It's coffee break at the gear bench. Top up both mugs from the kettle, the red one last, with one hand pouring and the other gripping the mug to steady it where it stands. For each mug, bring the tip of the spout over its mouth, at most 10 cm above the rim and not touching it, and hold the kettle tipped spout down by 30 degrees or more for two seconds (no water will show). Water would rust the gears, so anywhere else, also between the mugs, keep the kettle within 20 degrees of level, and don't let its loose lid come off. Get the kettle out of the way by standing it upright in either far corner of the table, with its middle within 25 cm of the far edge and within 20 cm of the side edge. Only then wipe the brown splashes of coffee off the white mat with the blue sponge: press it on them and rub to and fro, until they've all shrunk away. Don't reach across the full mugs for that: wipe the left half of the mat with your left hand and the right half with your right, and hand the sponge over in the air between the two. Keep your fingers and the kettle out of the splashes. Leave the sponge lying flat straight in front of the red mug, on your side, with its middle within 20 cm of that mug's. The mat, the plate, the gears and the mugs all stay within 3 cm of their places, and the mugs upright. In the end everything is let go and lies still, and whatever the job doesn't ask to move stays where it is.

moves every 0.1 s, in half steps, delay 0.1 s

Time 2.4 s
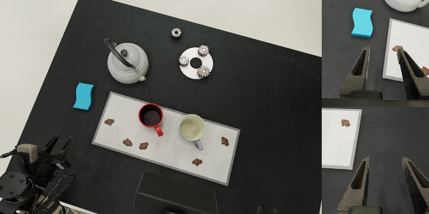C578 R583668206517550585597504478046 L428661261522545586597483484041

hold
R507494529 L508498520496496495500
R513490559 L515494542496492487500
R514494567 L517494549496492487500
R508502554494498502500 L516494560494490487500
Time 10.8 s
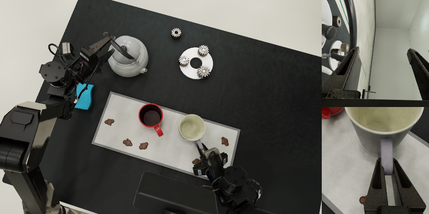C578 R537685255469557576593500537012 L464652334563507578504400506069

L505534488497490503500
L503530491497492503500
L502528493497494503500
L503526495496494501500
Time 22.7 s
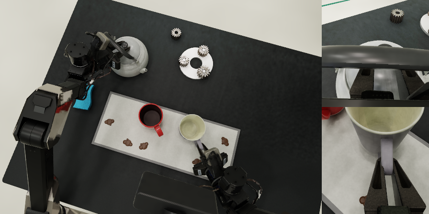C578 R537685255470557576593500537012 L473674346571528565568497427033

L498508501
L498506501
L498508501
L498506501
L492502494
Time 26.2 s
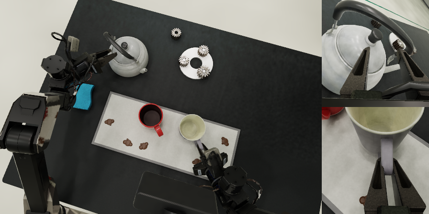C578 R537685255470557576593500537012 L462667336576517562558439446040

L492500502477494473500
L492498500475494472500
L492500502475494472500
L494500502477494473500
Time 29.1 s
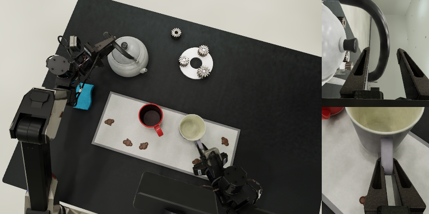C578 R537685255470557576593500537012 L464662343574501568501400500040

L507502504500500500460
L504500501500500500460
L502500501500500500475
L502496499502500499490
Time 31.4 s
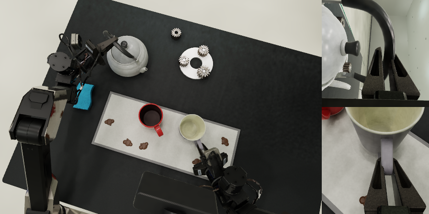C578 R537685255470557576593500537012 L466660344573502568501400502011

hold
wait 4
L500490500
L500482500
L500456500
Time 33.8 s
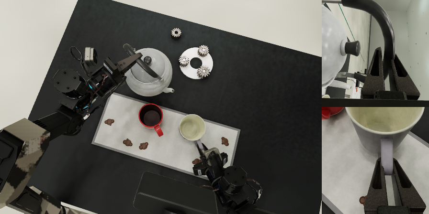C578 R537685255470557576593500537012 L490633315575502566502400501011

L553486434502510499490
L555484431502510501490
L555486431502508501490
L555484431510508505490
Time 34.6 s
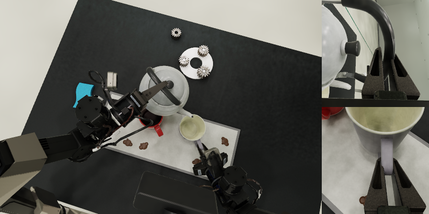C578 R537685255470557576593500537012 L507630293577503564515402487011

L541502450529508520490
L535508462517508514490
L532512467514508511490
L532510467517508514490
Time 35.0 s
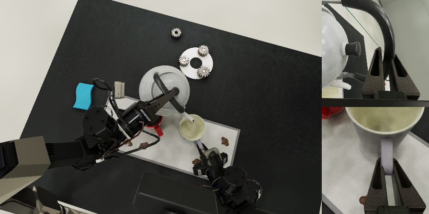C578 R537685255470557576593500537012 L511629287577502564526408472011

L530508468517506514490
L525504474511508507490
L524504476510508505490
L522506477512506507490
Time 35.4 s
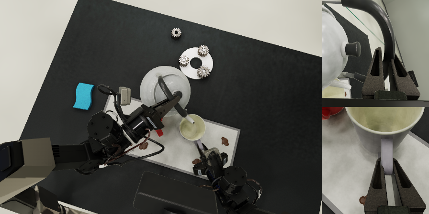C578 R537685255470557576593500537012 L514630284577502564532412464011

L522508477511506509490
L524508474511508509490
L525508474511508509490
L522508477509506508490
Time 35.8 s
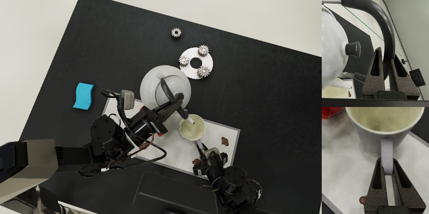C578 R537685255470557576593500537012 L515630282577502564536416459011

L520508482506508505490
L514506485505508503490
L513506488504506501490
L513506488503506503490
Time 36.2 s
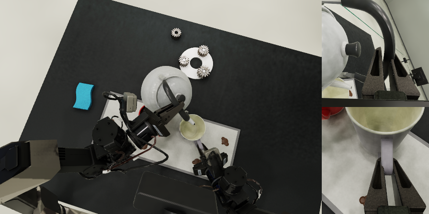C578 R537685255470557576593500537012 L516630281577502564537417457011

L513508488503506503490
L511506488502506501490
L507502494
hold
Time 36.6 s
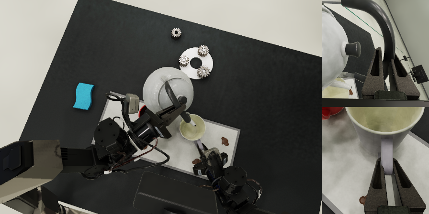C578 R537685255470557576593500537012 L518631280578502562537418456011

hold
hold
hold
hold
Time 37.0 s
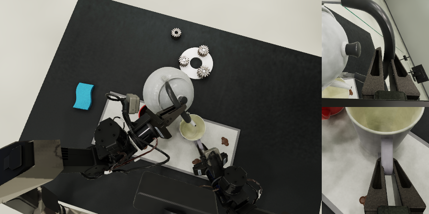C578 R537685255470557576593500537012 L518630280579501562537419455011

hold
hold
hold
hold
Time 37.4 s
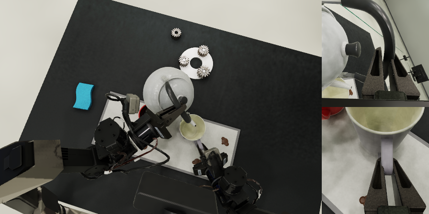C578 R537685255470557576593500537012 L518630279579501562537419455011

hold
hold
hold
hold
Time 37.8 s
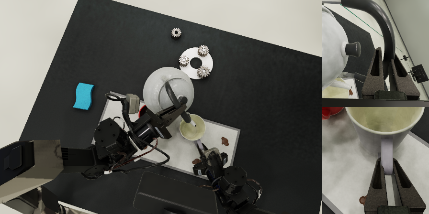C578 R537685255470557576593500537012 L518630279579501562537419455011

hold
hold
hold
hold
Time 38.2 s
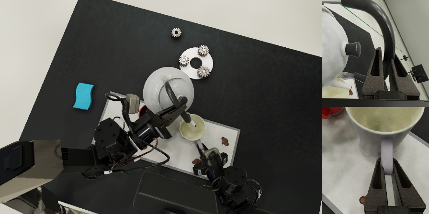C578 R537685255470557576593500537012 L518630279579501562537419455011

hold
hold
hold
hold
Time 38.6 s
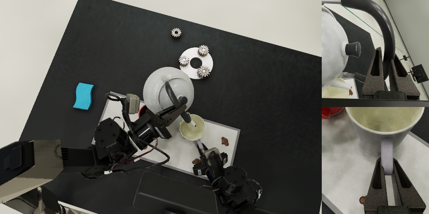C578 R537685255470557576593500537012 L518630279579501562537419455011

L497500505495500497490
L493500511493500496490
L482498522484500490490
L471492536478498484490
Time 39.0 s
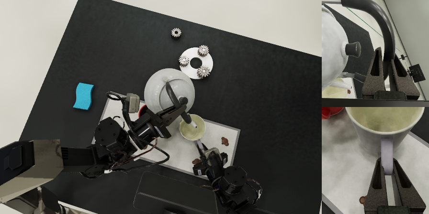C578 R537685255470557576593500537012 L518631280580502561534416458011

L465486542475496480490
L463482544477496478491
L463480544477496478490
L465480544475496478490
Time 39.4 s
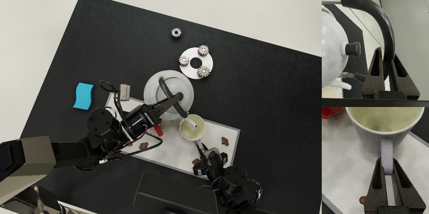C578 R537685255470557576593500537012 L513631286580503560522406475011

R500500500500500500533 L465482544475494478490
R500500500500500500533 L465482542475494478490
R502488487501500502526 L454486541478496482490
R507474475502500501507 L441492541482496482490
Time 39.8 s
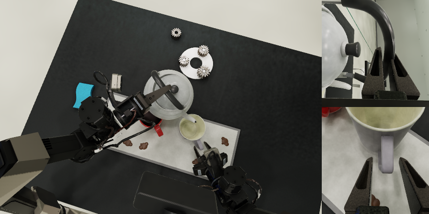C578 R538686254470559575593500537041 L508630293580503560509401493011

R506456458500498500500 L430492540488494489490
R502438451498498501500 L425492535494492493490
R498446467 L447488524496494495490
R471456500499498502500 L450486521499494496490
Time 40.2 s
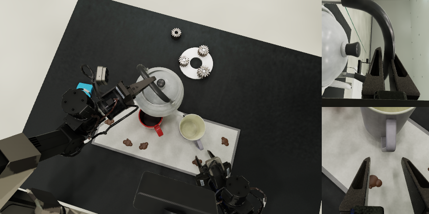C578 R539681246471562573592499538044 L497631298580503560504400500011

R444468523491496498500 L446486521498496494490
R433474528489494497500 L442488522499494496490
R437480527489494497500 L442490524501492498490
R437482525486494496500 L444488523499494498490
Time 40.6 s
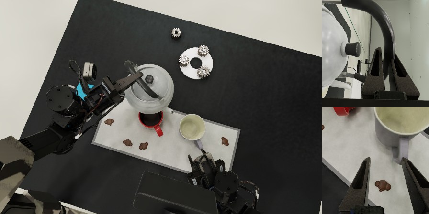C578 R531676248472568568592499540044 L489631301580503560503400501011

R430482530486494496500 L440490524499494498490
R424482533486492496500 L437492525499492498490
R431486529486492496500 L442494524499492498490
R435488528486494496500 L448494522499494498490
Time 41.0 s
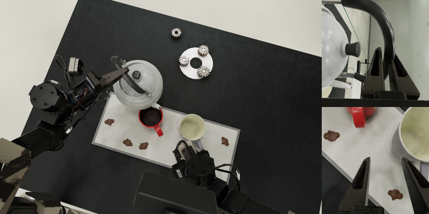C578 R519674253472576559590499544044 L480630304580502560502400500011

R439490525488496495500 L452494521498494499490
R455492518493496498500 L464498519498492499490
R468508518 L472502517498492499490
R477518520 L477502513497494497490
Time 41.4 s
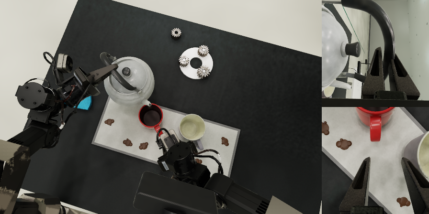C578 R510673257474581553589499546044 L473629306580501560502400499011

R479520519498500501500 L479504513495494497490
R482516518 L479506515496492499490
R486510515 L483504513496494499490
R489508512 L485502513495494497490
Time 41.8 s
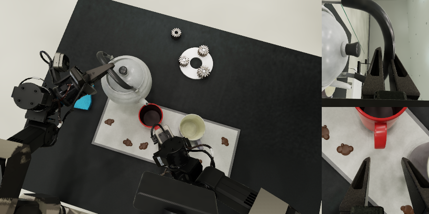C578 R507676260474582551589499546044 L471629307580501559502400499011

R489506512 L485502513495494497490
R489504514 L485502513495492497490
R489504514499500502500 L485502513495492497490
R491504511 L484502511495494497490
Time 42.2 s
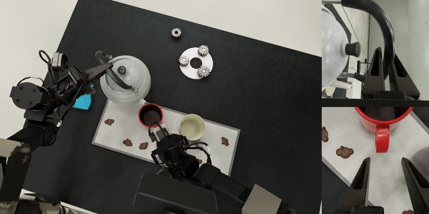C578 R506679261474582551589499547044 L470629307581501559502400499011

R492500509 L486502510495494497490
R495498504 L491504511495494497490
R497494503 L491504511496492499490
R497494503 L491504511496492499490
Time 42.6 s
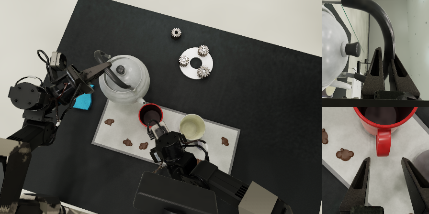C578 R505680262474583550588499547044 L469628307581501559502400499011

R497494503 L490504509495492497490
R497494503 L495502506
R499494502 L497500503
R499496502 L497500503
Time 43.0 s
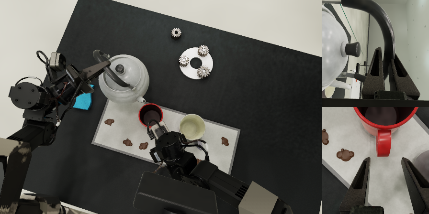C578 R505680262474582550588500547044 L468629308579501561501400501011

hold
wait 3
R494524514
R488548531
R490552530
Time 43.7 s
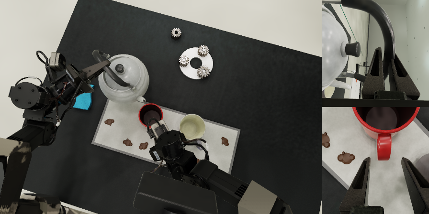C578 R504681264473581551588501547044 L468629308579501562500400501011

R493534512499500496460
R497512503499500498460
R498502501500500500469
R500500500500500500485
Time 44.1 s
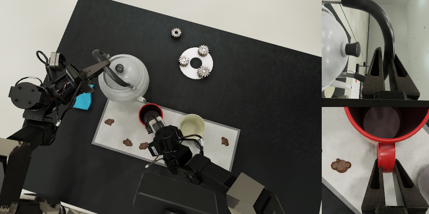C578 R502687267473582550588500547016 L468629308579501562500400501011

R501500502500500500485
R501500502500500500485
L503502497503500503490
L506502492506502507490
L512504484514502512490
L519502473521502515490
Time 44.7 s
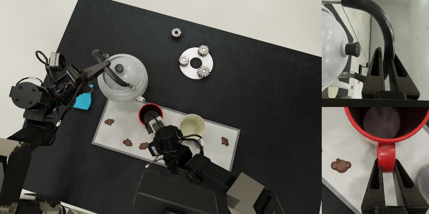C578 R503686267473582550588500547016 L469630308578502562504400498011

L525502465526502517490
L530502460527504519490
L533500457529504520490
L533498457529504520490
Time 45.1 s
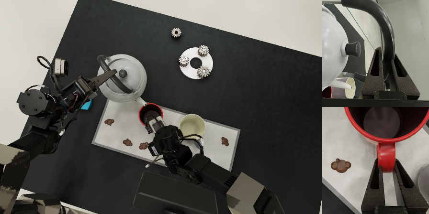C578 R503686267473582550588500547016 L473632303578503563519403482011

L524492468520504511490
L520490471517504507490
L519488473520504511490
L519488473520504511490
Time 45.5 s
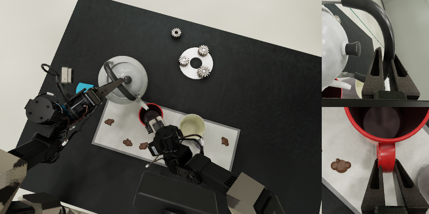C578 R503686267473582550588500547016 L477634298578504563528409470011

L516486476516504506490
L513486481514504504490
L512488484514504506490
L512486484516502506490
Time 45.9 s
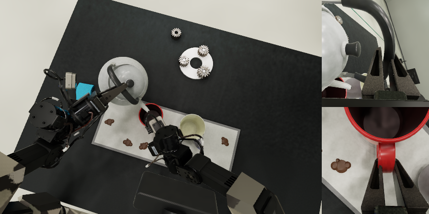C578 R503686267473582550588500547016 L479634295578504562533413464011

L513486481516504506490
L515486481516504506490
L511484486513504502490
L505484490508504500490
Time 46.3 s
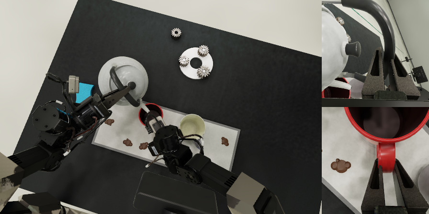C578 R503686267473582550588500547016 L481635293578504563537417459011

L503484495508504500490
L503482495508502500490
L503484495508502500490
L503484495508502500490
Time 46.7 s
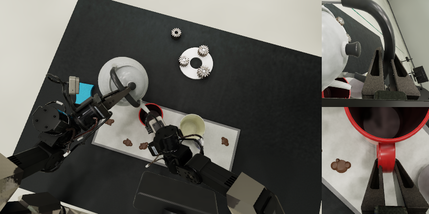C578 R503686267473582550588500547016 L481635292578504563538417459011

L501486498506502498490
L502488499
L500492500
L500496500
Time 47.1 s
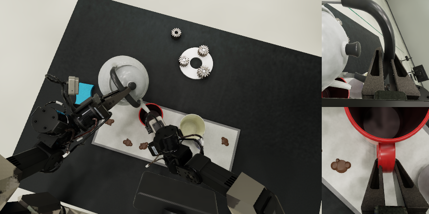C578 R503686267473582550588500547016 L481633292579503562537418457011

hold
hold
hold
hold
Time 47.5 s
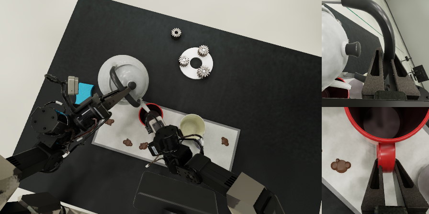C578 R503686267473582550588500547016 L481633292578502562537418456011

hold
hold
hold
hold
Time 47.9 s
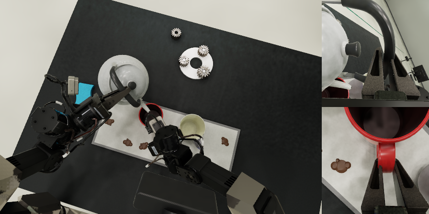C578 R503686267473582550588500547016 L481633292578502562537418456011

hold
hold
hold
hold
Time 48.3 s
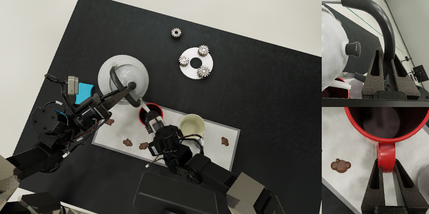C578 R503686267473582550588500547016 L481633292578502562537418456011

hold
hold
hold
hold
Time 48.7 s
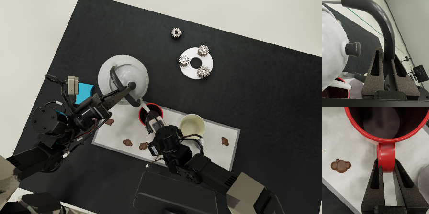C578 R503686267473582550588500547016 L481633292578502562537418456011

hold
hold
hold
hold
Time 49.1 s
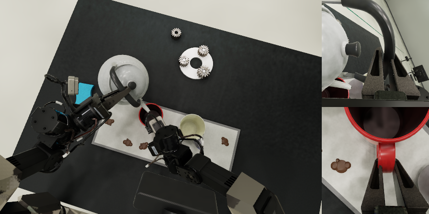C578 R503686267473582550588500547016 L481633292578502562537418456011

hold
L495500506497500497490
L491498511492500494490
L482498524484500488490
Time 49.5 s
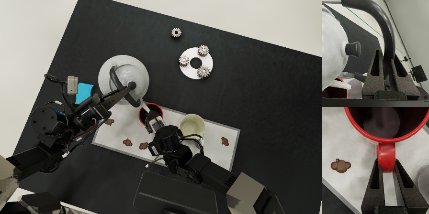C578 R503686267473582550588500547016 L481632292579501561535417457011

L476500537476500482490
L470502545473498481490
L467504550471496481490
L466500548471496481490
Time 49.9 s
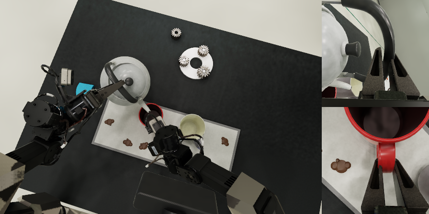C578 R503686267473582550588500547016 L477631297580501560522407472011

L468496547471496481490
R500500500500500500530 L468496545471496480490
R500500500500500500530 L470498545469496480490
R504492493500500500523 L465508557475496485490
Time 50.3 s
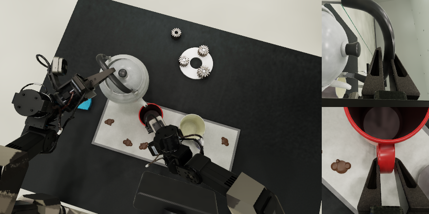C578 R502686267473582551588500547031 L471628304580500560508401489011

R506488486499500498505 L458518569481494491490
R512476478500498500500 L453528579488490495490
R514466469 L449532582489488497490
R517462466500496500500 L453534579487490498490
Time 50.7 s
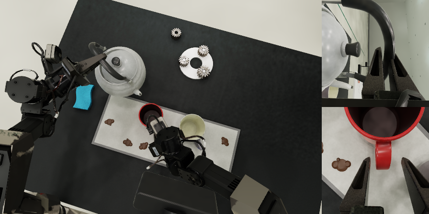C578 R504683266473581551589500546044 L465628314579499561502400496011

R519464465500492500540 L454532576489490497490
R520470463500490500540 L455530574491490497490
R523474460501486502532 L452530577491490498490
R525478457501482504513 L450532578491490498490
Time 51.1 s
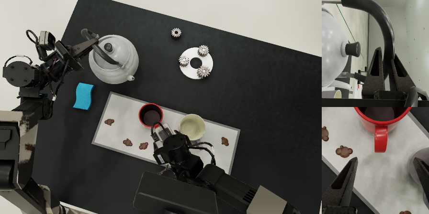C578 R507677260471581551586500550082 L458630327577499563501400497011

R527480458503482503500 L450532578491488497490
R530484460503482503500 L450534578489488497490
R530488460504480505500 L450532578489488497490
R533492463504482505500 L450530576489488497490
